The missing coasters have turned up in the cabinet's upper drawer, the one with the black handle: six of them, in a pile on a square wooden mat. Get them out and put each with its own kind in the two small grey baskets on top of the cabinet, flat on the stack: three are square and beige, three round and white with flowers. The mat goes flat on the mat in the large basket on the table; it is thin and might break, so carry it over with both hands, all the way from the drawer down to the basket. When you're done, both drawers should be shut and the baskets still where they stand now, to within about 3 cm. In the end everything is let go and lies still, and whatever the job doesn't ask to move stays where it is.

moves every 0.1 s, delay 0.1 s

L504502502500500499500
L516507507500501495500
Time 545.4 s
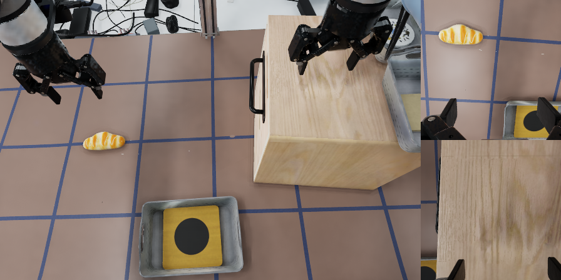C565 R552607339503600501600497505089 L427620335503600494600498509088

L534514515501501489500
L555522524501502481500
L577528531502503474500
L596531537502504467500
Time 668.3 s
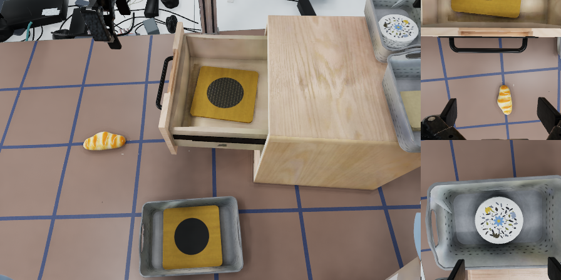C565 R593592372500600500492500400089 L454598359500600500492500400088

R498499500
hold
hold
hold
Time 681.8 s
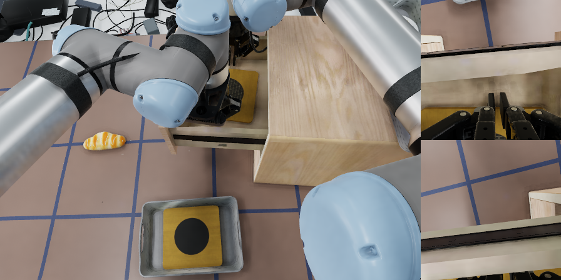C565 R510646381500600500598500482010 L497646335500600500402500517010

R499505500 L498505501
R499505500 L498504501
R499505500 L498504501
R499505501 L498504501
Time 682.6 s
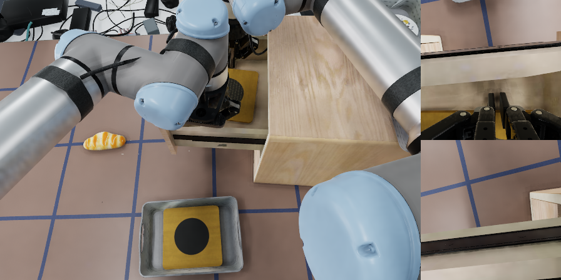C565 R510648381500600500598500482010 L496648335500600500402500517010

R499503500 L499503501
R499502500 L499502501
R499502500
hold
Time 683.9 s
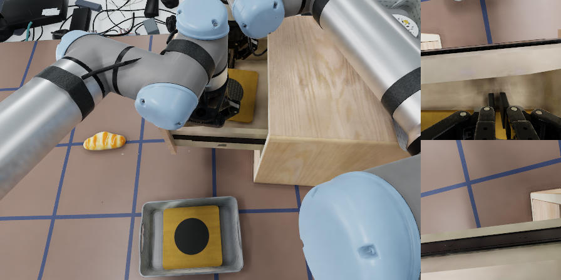C565 R510649381500600500598500482010 L496649336500600500402500517010

R499501496 L500500502
R499501496
R499501497
R499501497
R499501497
R499501497
R499501497
R499501497
R499501497
R498496497 L499495502
R497492496 L498490502
R494480497 L495479502
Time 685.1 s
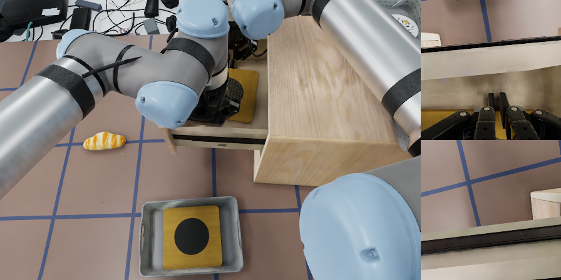C565 R510649380500600500598500482010 L496649336500600499402500517010

R490469498 L492468503
R491457498 L493455503
R493449498 L495445503
R495444498 L497439503
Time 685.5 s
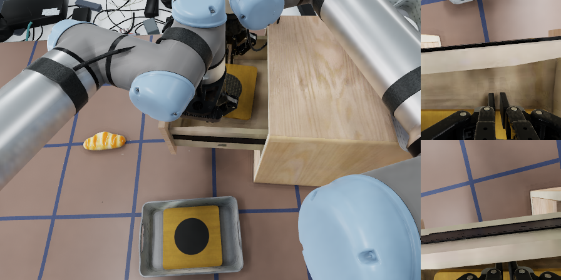C565 R508642380500600500598500482010 L495643336500600499402500517010

R497441498 L499436503
R498439498 L499434502
R498439497 L500434502
R498446497 L500442502
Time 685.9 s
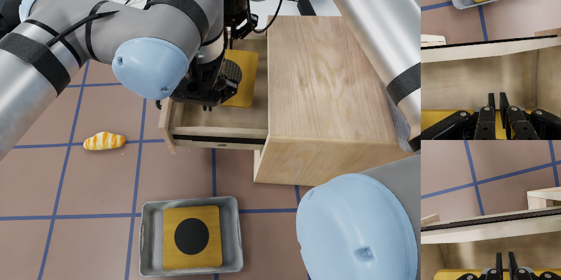C565 R508629380500600500598500482010 L494629336500600499402500517010

R498454497 L500449502
R498468497 L500463502
R498480497 L500475502
R498489497 L500485502
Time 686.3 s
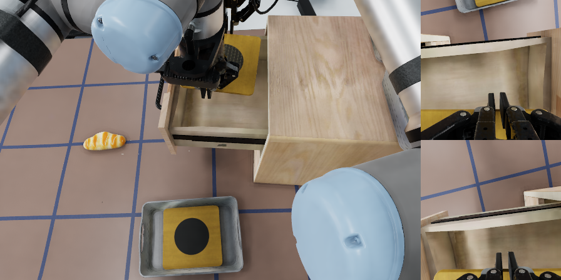C565 R508617380500600500598500482010 L494618336500600499402500517010

R498494497 L500491502
R498497497 L500495502
R498498497 L500496502
R498499497 L500497502
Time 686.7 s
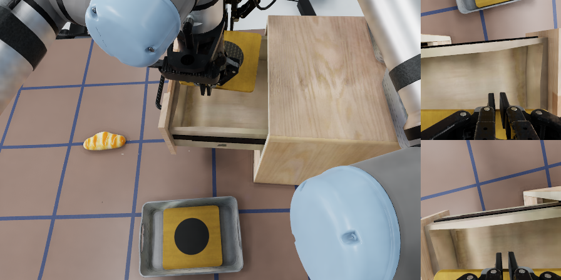C565 R508615380500600500598500482010 L494616336500600499402500517010

R498499497 L500497502
R499499497500501500500 L498496503501502500500
R500498497500503500500 L496496503501504500500
R501498496500505500500 L494496504501506500500
R502497496500507500500 L493495504501507500500
R503496495500507500500 L493495504501507500500
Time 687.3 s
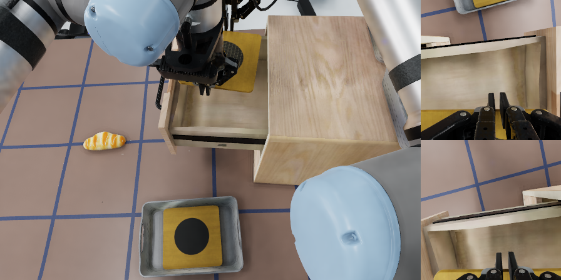C565 R508616380501600500598500479010 L494616337500600499402500521010

R504496495500508501500 L493495504501508500500
R504496495499508501500 L493495504501508500500
R503495495499508501500 L492495505501508500500
R503495495499508501500 L492495505501508499500
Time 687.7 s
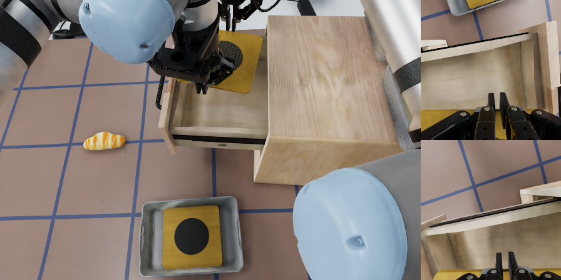C565 R509616380500600500596500473010 L492615337499600499404500527010

R503495494500508500500 L492495505501508499500
R503495494500508500500 L493495505501508499500
R503496494500508500500 L493496504501508499500
R503496494500508500500 L493496505501508500500
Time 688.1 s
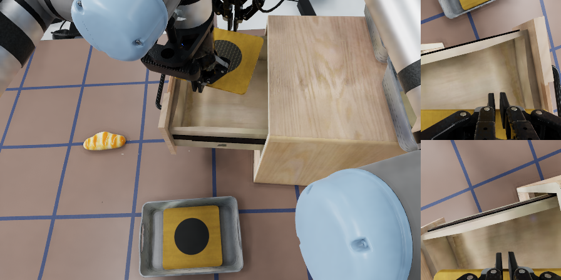C565 R510615379501600500594499466010 L490615338500600499406500534010

R503496494500508501500 L493496505501508500500
R503496494500508501500 L494496505501508500500
R503495494500508501500 L493496505501508500500
R502495494500508501500 L494495505501508499500
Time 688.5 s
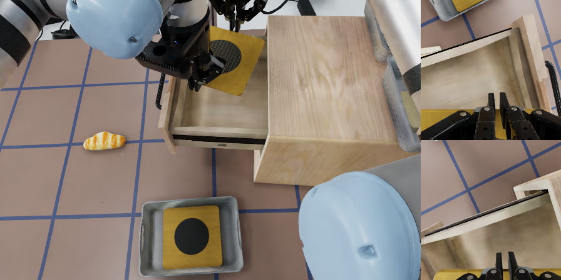C565 R511615379501600500592499461010 L488615339499600499408500539010

R502495495500508501500 L494495506501508499500
R501496495499506501500 L495495505501506499500
R501496495499506501500 L496495505501506499500
R501496495499506501500 L496495504501506499500
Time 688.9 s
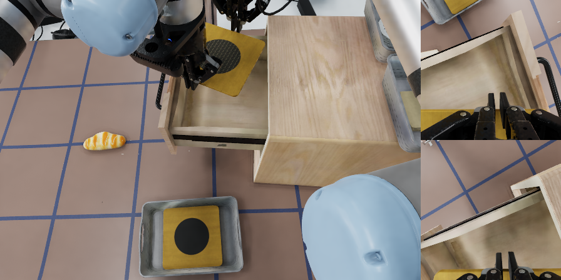C565 R512615378500600500589500455010 L487615340500600499411500545010

R501496495500505500500 L497495504501505500500
R501496495500505500500 L497495504501505500500
R501496495500505500500 L497495504501505500500
R501496496500505500500 L497495504501505499500
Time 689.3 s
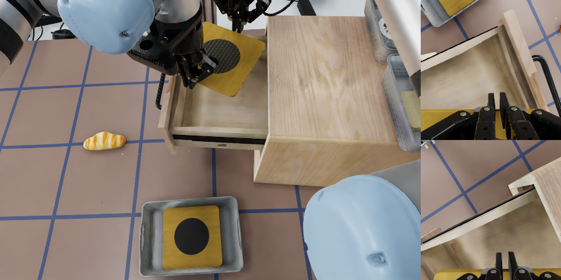C565 R513614378501600500587499451010 L486614340499600499413500549010

R500496496500504501500 L498496504501504499500
R500496496500504501500 L498496504501504499500
R500496496500504501500 L499496504501504499500
R500496496500504501500 L498496504501504499500
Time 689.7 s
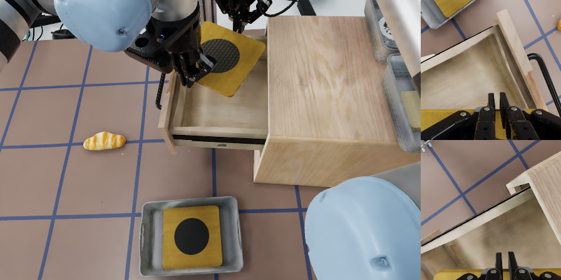C565 R513614377501600500585499448010 L485614341500600499415500552010

R500496496500504501500 L498496504501504500500
R500497496500504501500 L498496504501504500500
R500497496500504501500 L498496504501504500500
R500497496500504500500 L498496504501504500500
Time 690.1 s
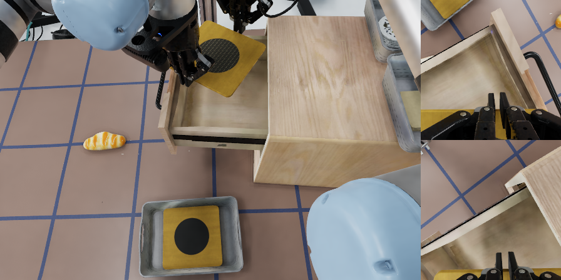C565 R514614377500600500583500445010 L484614341500600499416500555010

R500496496500504500500 L498497504501504499500
R500496496 L499497504501503499500
R500496496 L500497503
R499497497 L501497502
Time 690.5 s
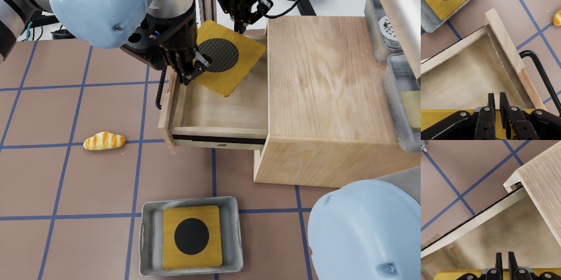C565 R514614377501600500581499442010 L483613342500600499418500558010

R499497497 L501497502
R499497497 L501497502
R498497497 L501497502
R498497497 L501497502
R498497498 L502497502
R499497497500501501500 L500497503501502500500
R500497496500503501500 L499497504501504500500
R501497495500505501500 L498497505501506500500
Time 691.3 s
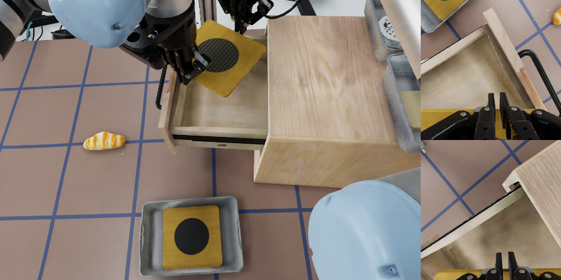C565 R514614376501600500581499441010 L483613342500600499419500559010

R501497494500507501500 L496498506501507500500
R501497494500508501500 L496498507501508499500
R501497494500508501500 L496498507501508499500
R501496494500508501500 L496498507501508499500
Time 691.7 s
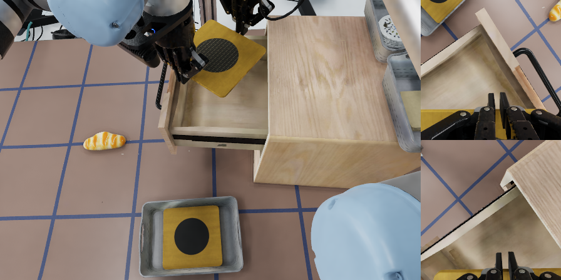C565 R515614376501600500578499437010 L482613343499600499422500563010

R502496494500508501500 L496497507500508499500
R501496494500508501500 L497497508500508499500
R501497494500508501500 L497497508500509499500
R501497494500508501500 L497498507500509500500
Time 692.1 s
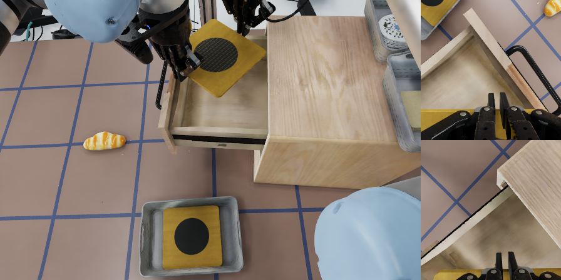C565 R516614375501600500573500432010 L481613345500600499426500568010

R501497494500508501500 L497498507501509500500
R501497494500508501500 L497498507501508500500
R501497493500508501500 L497498507501508500500
R501497494500508500500 L497497508501508499500
